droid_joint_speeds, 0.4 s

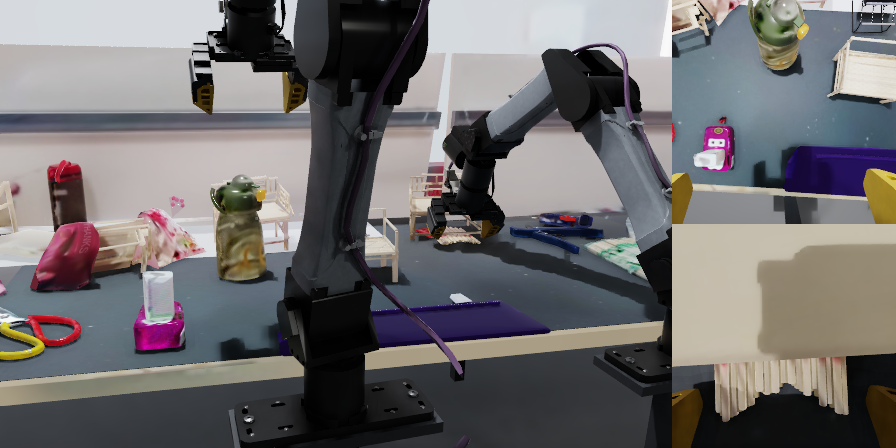R joints 5 131 99 -32 7 13, 540 -200 23, 46 -8 -89, -16 -99 0, 93. L joints 13 76 98 -83 6 10, 274 273 307, 49 0 -87, 1 -100 1, 93. Camera -497 368 339, 93 -26 -25, -27 -96 0

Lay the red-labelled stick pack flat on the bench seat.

[0.00, 0.01, -0.07, 0.08, 0.00, 0.00, 0.00, 0.00, 0.00, 0.00, 0.00, 0.00, 0.00, 0.00]
